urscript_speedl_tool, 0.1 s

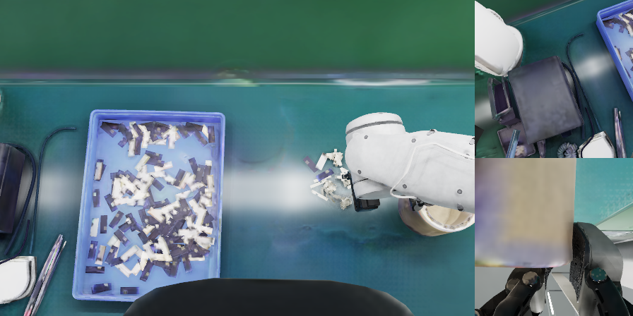R 337 859 205, 62 78 10, -13 -2 99, 11. L -448 691 175, 32 57 76, 93 -2 -38, 120. Camera 984, 0 97 26, 100 0 0

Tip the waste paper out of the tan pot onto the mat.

speedl(in_tool([0.040, -0.011, 0.079, -0.06, -0.32, -0.05]), a=5) # right
rq_move(255) # right
speedl(in_tool([0.000, 0.000, 0.000, 0.00, 0.00, 0.00]), a=5) # left
rq_move(0) # left
